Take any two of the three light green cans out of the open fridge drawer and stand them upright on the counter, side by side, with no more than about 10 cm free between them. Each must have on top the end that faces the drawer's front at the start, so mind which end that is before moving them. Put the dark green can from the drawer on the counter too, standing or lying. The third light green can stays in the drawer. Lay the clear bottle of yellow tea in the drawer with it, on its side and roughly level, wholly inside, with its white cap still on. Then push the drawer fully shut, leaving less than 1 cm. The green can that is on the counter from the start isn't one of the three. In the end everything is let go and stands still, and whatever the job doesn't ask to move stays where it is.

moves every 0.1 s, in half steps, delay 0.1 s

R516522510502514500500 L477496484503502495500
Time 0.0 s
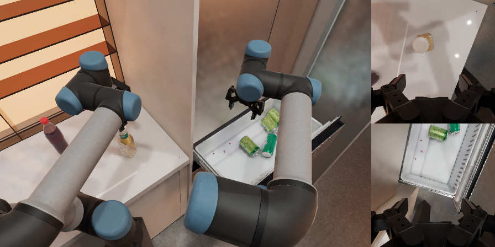C551 R551685409500600500580500440085 L426687398498600499580501440085

R530546520502530500500 L453494466509506488500
R552578533504550501500 L422490442515510481500
R559592537506560501500 L406488429518512478500
R571610544506570501500 L391486417521512474500
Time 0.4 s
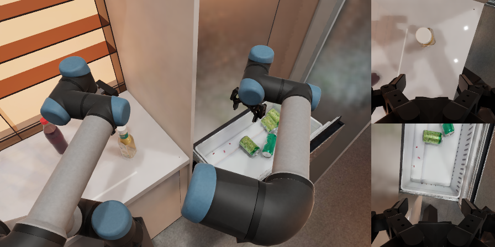C551 R557693413501600503567502425085 L417685391506600506577498437085

R573616545507574504500 L384486412523514473500
R577622548505578505500 L382486409525514473500
R577622546507578506500 L382486409525514475500
R577620546507576506500 L386486412525512475500
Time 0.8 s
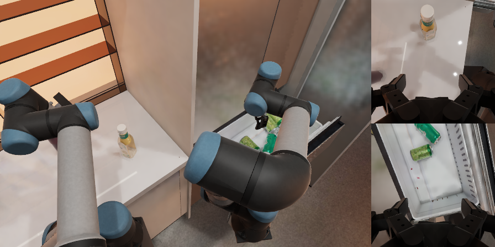C551 R570713422501600507526507404085 L397682376524595519571496430085

R575620545507576506500 L387486414525514475500
R568612542506570508500 L399488424522512477500
R563604538506566510500 L408488430519510480500
R554590532504556507500 L424492442516508483500
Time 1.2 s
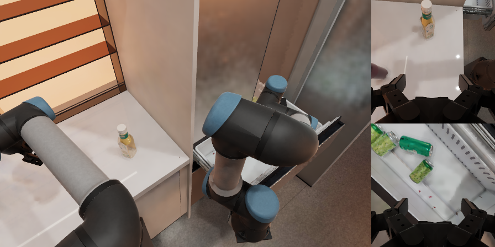C551 R584733431502599512480512403085 L377679361539587530565498424085

R549582528504550507500 L432492448516506485500
R538568522502540507500 L448494460513506489500
R534558519502536507500 L455494466511504490500
R518534509501522504500 L476498482506502493500
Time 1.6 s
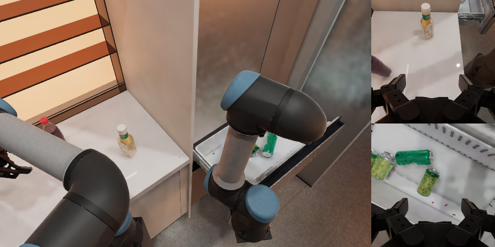C551 R593747437502599514452514413085 L365677353547580536561500421085

R508518502500510502500 L490500491
R499504496
R499504496
R499502498
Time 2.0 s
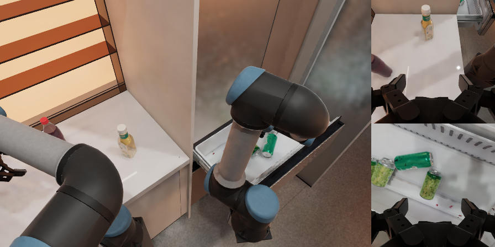C551 R595750438502599514446513417085 L363677351549579538561500421085

R499502498
R499502498
hold
R504526507496506507500
R510552517492512515500
R519586530487522526500
R524598535485526529500
R525604539482528533500
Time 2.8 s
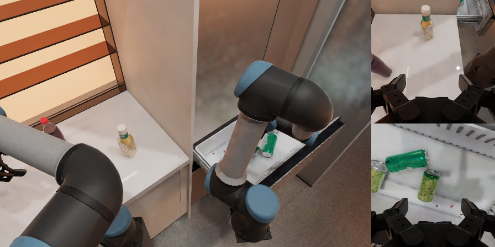C551 R597760441493599509439503421085 L363677351549579538561500421085

R523600539482528531500
R520586534483524527500
R519578530484522523500
R515560524487516519500
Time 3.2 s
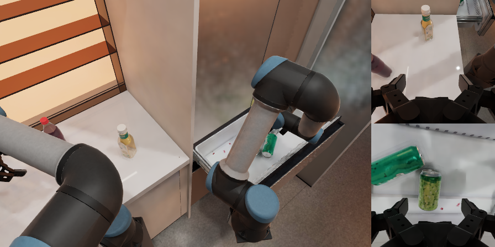C551 R600777447475597501428482433085 L363677351549579538561500421085

R513552522490514516500
R507528512496508509500
R504512507
hold
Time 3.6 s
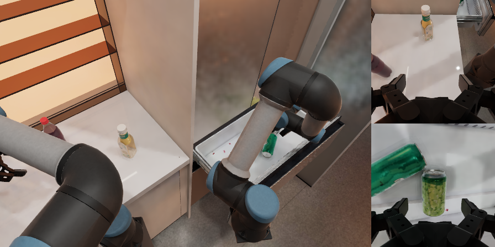C551 R602785450467594498425473440085 L363677351549578538561500421085

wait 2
R494524501
R485546501
R475574500
R469582501500498500500
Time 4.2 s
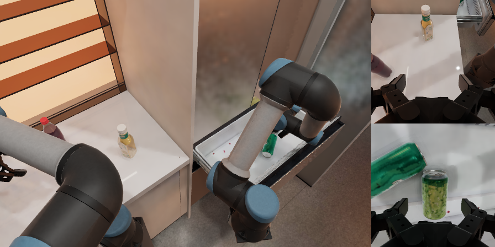C551 R602788451467594498425473440085 L363677351549578538561500421085

R466588498
R467584498
R472568495
R478556497
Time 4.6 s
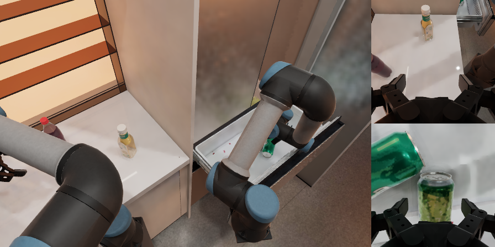C551 R596805451467594498425473439085 L363677351549578538561500421085

R484538498
R486532499
R492516500500500500460
R496506501500500500460
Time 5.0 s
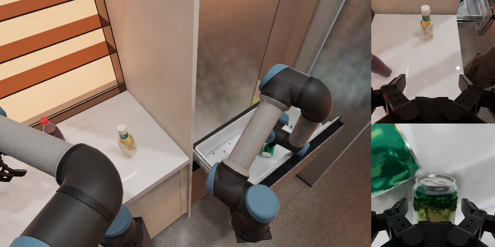C551 R593811450467594498425473439085 L363677351549578538561500421085

R500500502500500500461
R500500502500500500475
R500500502500498500481
R498500501500498500481
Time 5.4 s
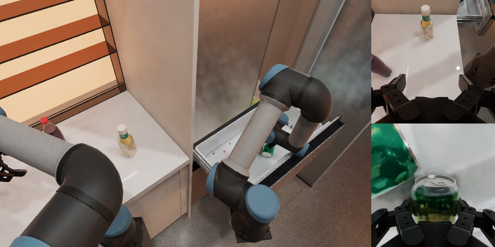C551 R593812450467594498425473439064 L363677351549578538561500421085

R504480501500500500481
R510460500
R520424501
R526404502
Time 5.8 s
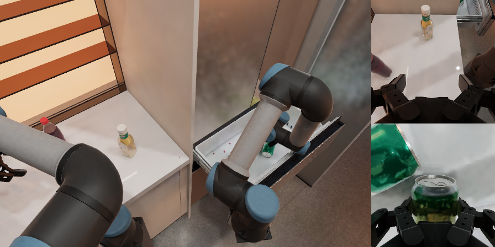C551 R594808450467594498425472439064 L363677351549578538561500421085

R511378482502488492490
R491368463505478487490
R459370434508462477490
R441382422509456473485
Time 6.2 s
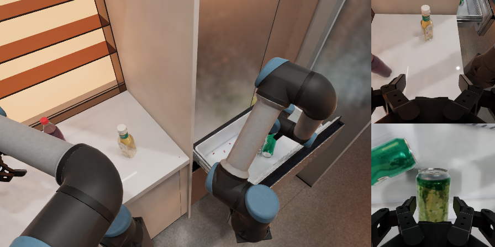C551 R595787446472596497430477433056 L363677351549578538561500421085

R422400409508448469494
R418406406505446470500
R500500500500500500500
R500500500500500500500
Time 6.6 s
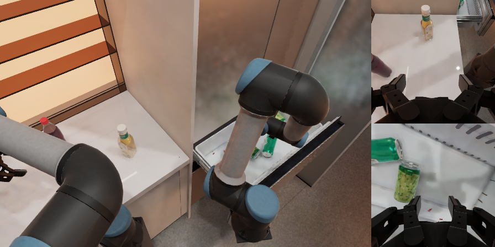C551 R582770432489599495449490414045 L363677351549578538561500421085

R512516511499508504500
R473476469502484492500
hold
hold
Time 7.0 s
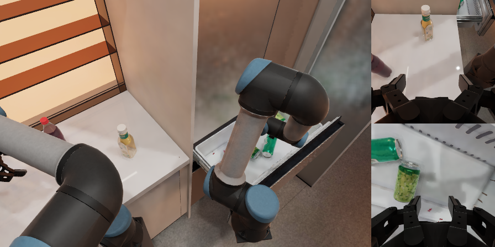C551 R583771432488599495448490415045 L363677351549578538561500421085

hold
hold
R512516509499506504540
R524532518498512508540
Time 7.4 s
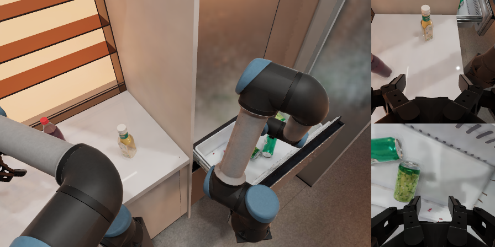C551 R583771432488599495447490416045 L363677351549578538561500421085

R539556532497518514539
R546566538496522516528
R552574542495524519516
R550574541495526519505
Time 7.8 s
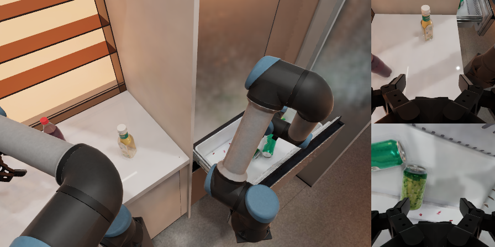C551 R590781438480598495440484422082 L363677351549578538561500421085

R542572537496522517500
R535570533494520515500
R521562522495514511500
R511556513496510507500
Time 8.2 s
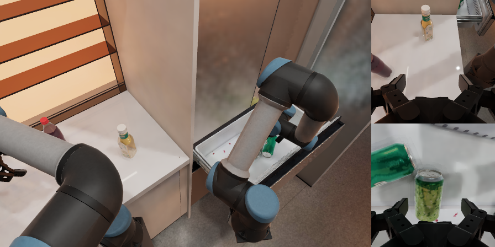C551 R597793445469595496432475431085 L363677351549578538561500421085

R491562504
R482572500
R478570499
R482556498
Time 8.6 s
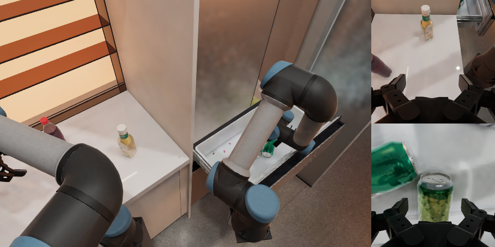C551 R596804445467594496430473433085 L363677351549578538561500421085

R486540499
R488532499
R492516500500500500460
R496506501500500500460
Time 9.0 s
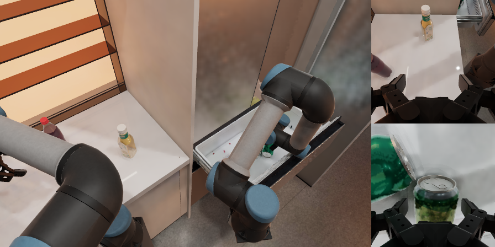C551 R594811445467594496430473433084 L363677351549578538561500421085

R498500501500500500461
R498500501500500500475
R498500501500500500481
R500502502500500500481
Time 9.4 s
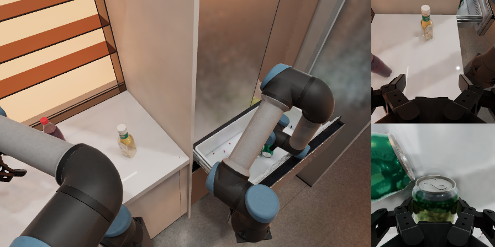C551 R593811445467594496430473433064 L363677351549578538561500421085

R504482501500500500481
R510462502
R520428503
R526408502
R512382486503492495490
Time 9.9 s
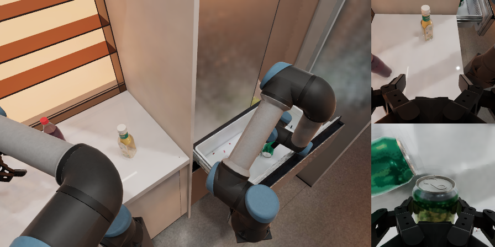C551 R595804446467594496430473434064 L363677351549578538561500421085

R489370470505482489490
R456372446507468481490
R436380435508460477490
R418396422508454475490
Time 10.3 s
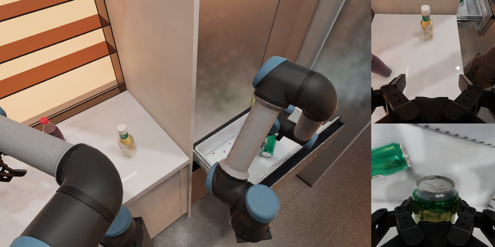C551 R592782439475597495438480425064 L363677351549578538561500421085

R413404419508454475490
R408416413505452472490
R407420411505450472490
R403428408503448472490
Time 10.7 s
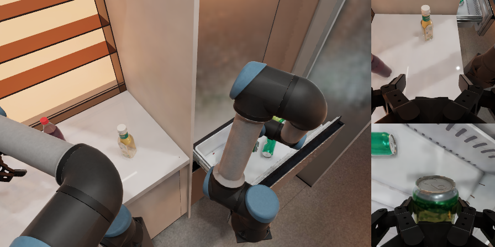C551 R576765424492599493460491409064 L363677351549578538561500421085

R404432404502448474490
R401440399500448473490
R402444397500446473490
R397452398500444475490
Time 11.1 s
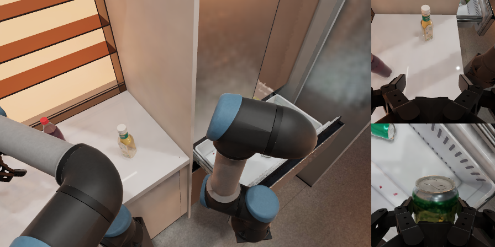C551 R559754407511599495490496401064 L363677351549578538561500421085

R395454400502444476490
R389460407503442478490
R384460410507440479490
R374464426512436484490
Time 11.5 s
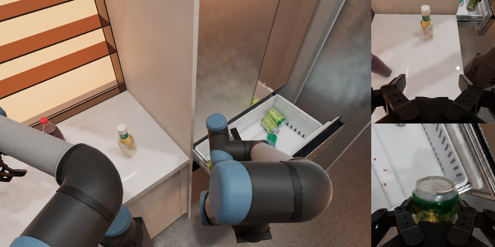C551 R539746390526596503525496403064 L363677351549578538561500421085

R368464434517434488490
R360462459525430490490
R355460477533428492490
R357458504541428494490
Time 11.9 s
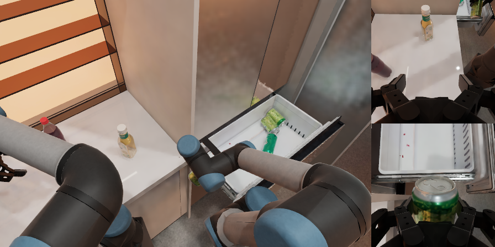C551 R515739379528592526563503422064 L363677351549578538561500421085

R361458519545430493490
R371456540552434490490
R378458552554436489490
R394456569559440486490
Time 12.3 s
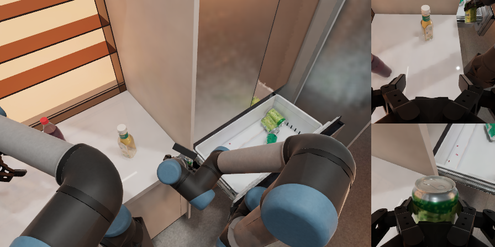C551 R490732383513578561590517459064 L363677351549578538561500421085

R404456579562444484490
R421460588562454482490
R449474564542470488490
R452476570547472485490
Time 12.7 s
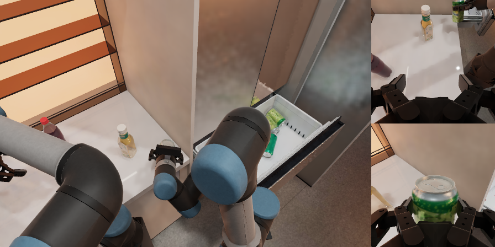C551 R474725397495550586599516497064 L363677351549578538561500421085

R455482582551474486490
R447492606565470479490
R467530583547482485490
R480560555529490491490
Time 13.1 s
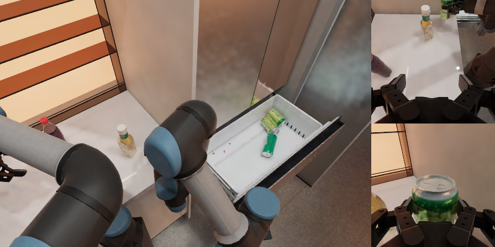C551 R466722411483522596598504517064 L363677351549578538561500421085

R493574527511498497490
R498566518
R500550508
R501538506
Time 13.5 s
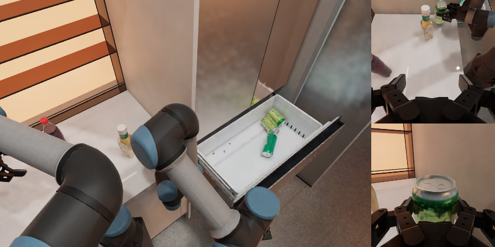C551 R464734417480514597598500520064 L363677351549578538561500421085

R501522504
R501516502
R502508500
R502508500
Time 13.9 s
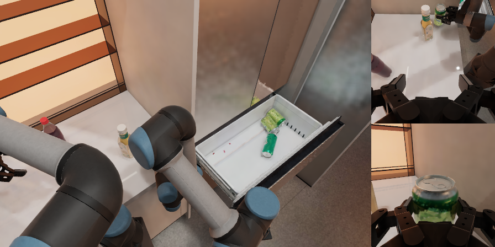C551 R464737417480513597598500520064 L363677351549578538561500421085

R502506500
R502506500
R502506500
R502506500
R502506500
R502506500
R502506500499500498521
R502506500499500498521
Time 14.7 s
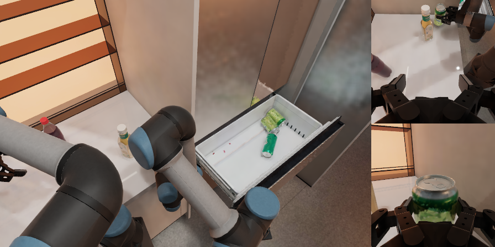C551 R464738417480513597598500520064 L363677351549578538561500421085

R502506499499500498521
R503506497498500500514
R505490487
R506474475
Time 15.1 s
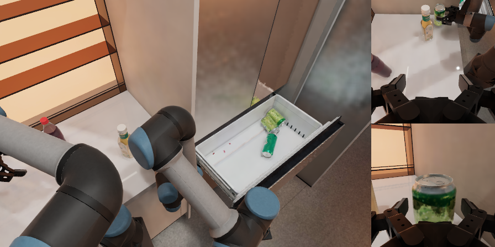C551 R464738417480514597598500520084 L363677351549578538561500421085

R509448455
R510432443
R497410444492494498500
R481400450484488498500
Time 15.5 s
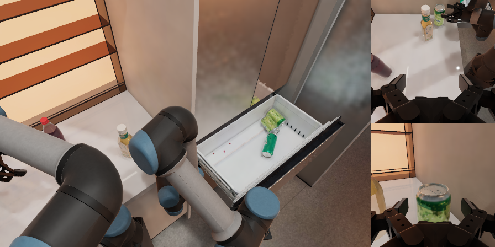C551 R465730409480515597598500520084 L363677351549578538561500421085

R434426474468482494500
R395462491457480491500
R383488483455488489500
R396488462461494490500
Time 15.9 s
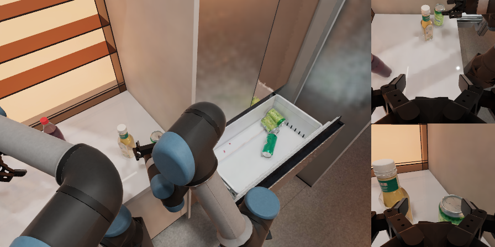C551 R453720405472536589595499530084 L363677351549578538561500421085

R416490448473502491500
R425490453477502492500
R440494460483502496500
R448492467484500498500
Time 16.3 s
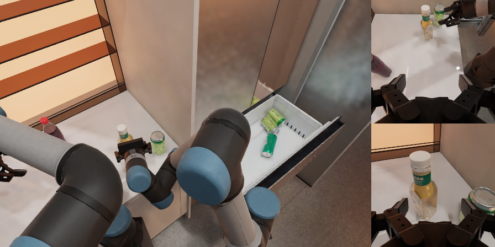C551 R438719397475553581595499530084 L363677351549578538561500421085

R471494483492500500500
R485492492
R498492500
R498494500
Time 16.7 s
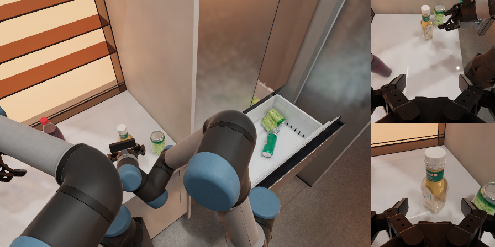C551 R433719393476558578595499530084 L363677351549578538561500421085

R498494500
R498494500
R498496500
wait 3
R496510516
R492524533
R487542554
R482550564
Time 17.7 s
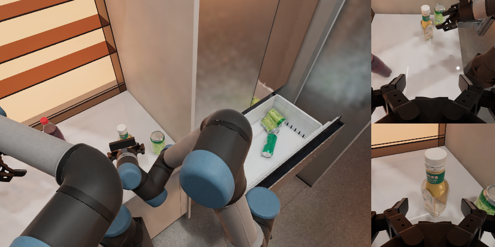C551 R432721397476557578595500530084 L363677351549578538561500421085

R481554567
R481552567
R484546556
R487538546
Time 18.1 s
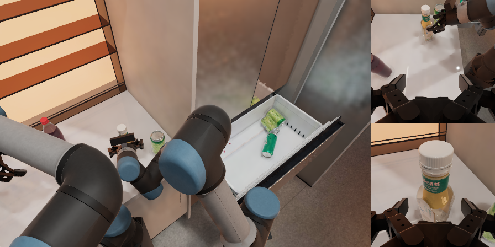C551 R429729408475557578595500530084 L363677351549578538561500421085

R492528533
R495522528
R499514514500500500460
R501508506500500500460
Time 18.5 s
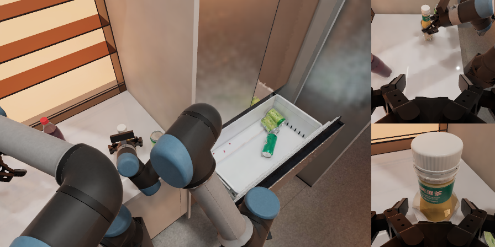C551 R427733414475557578595500530084 L363677351549578538561500421085

R502504500500500500460
R502506500499500498470
R502506500499500498470
R502506500499500498470
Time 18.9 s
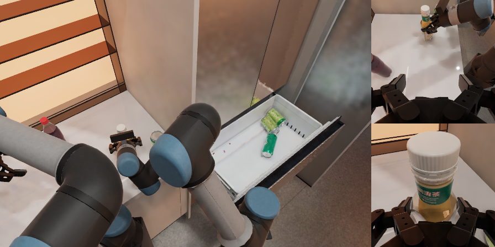C551 R427734414475557578595500530070 L363677351549578538561500421085

R502506500
R502506500
R502506500
R502506500
R502486499
R503468497
R508432492
